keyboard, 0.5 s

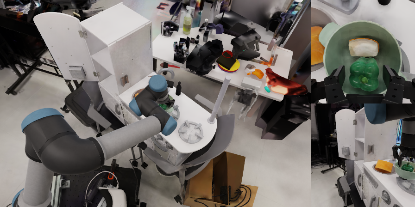R 33 950 675, 10 95 29, 95 0 -32, 55. Camera 1304, -1 81 58, 100 1 0

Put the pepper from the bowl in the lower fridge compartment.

> d1 f13 w4 x4
